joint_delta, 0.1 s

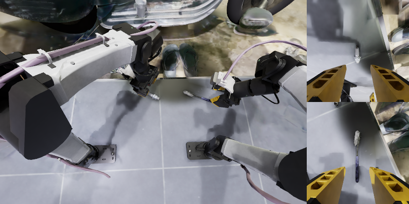R joints -26 81 51 -62 -28 -95, 226 -272 256, 17 44 -88, 93 -37 -1, 50. L joints -37 109 84 -64 12 -97, 265 7 256, -11 -17 -98, 87 -50 -1, 50. Camera 57 2 734, 28 -3 -96, -3 -100 2

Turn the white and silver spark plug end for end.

R505513451564502506499 L490512459550497481499
